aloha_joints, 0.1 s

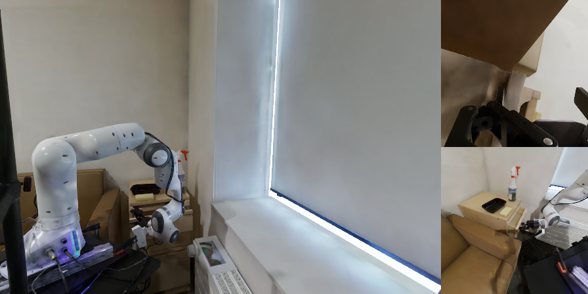R joints -25 76 15 -101 74 101 -103, 472 199 -47, 10 99 3, -31 0 95, 89. Camera -379 -821 531, 88 46 -12, 47 -88 2
[-0.434, 1.335, 0.256, -1.763, 1.284, 1.754, -1.805, 1.00]

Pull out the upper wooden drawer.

[-0.517, 1.292, 0.194, -1.847, 1.199, 1.653, -1.877, 1.00]
